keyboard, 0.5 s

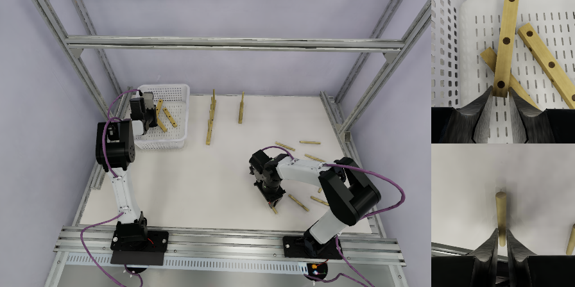R 208 913 329, 1 100 -2, 89 0 46, 8. L -314 892 753, 5 56 83, 100 -2 -5, 18. Camera 928, -1 83 56, 100 1 0

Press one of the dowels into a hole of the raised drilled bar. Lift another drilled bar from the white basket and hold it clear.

R> a9 r69 w17 i7 q1 j9 x8 L> r84 x18
